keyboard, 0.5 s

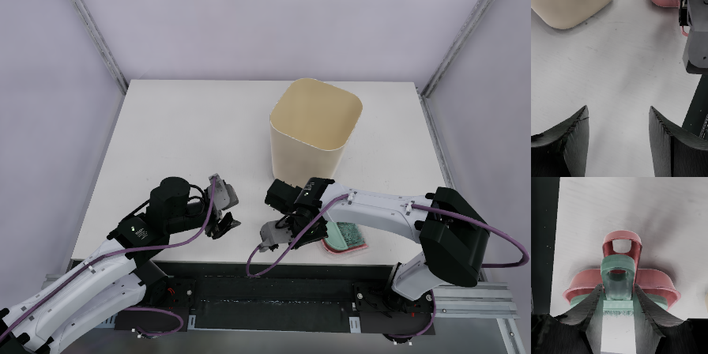R 125 783 270, 0 100 0, -32 0 95, 24. L -83 697 296, 81 44 39, 40 8 -91, 54. Camera 835, -1 87 50, 100 1 0

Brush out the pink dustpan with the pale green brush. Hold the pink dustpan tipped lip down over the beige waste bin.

R> x24 L> x1
